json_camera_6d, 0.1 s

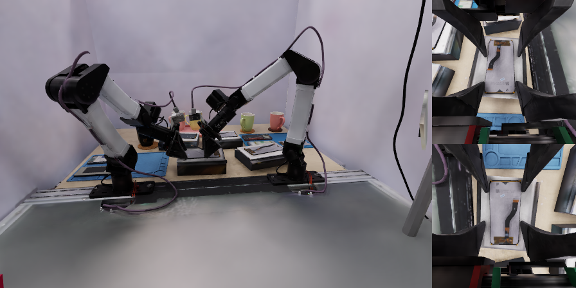R -47 24 885, -68 71 16, -14 -34 93, 85. L -126 29 881, 90 35 27, 14 36 -92, 75. Camera 419, 0 -93 -36
{"right": {"position": [-0.047, 0.024, 0.885], "rotation": [-0.718, -0.611, -0.334, -0.139, -0.344, 0.929], "gripper": 0.085}, "left": {"position": [-0.126, 0.029, 0.881], "rotation": [0.421, -0.865, -0.272, 0.140, 0.358, -0.923], "gripper": 0.075}}

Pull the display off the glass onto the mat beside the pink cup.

{"right": {"position": [-0.049, 0.022, 0.890], "rotation": [-0.712, -0.614, -0.340, -0.123, -0.368, 0.922], "gripper": 0.086}, "left": {"position": [-0.126, 0.029, 0.881], "rotation": [0.421, -0.865, -0.272, 0.140, 0.358, -0.923], "gripper": 0.062}}
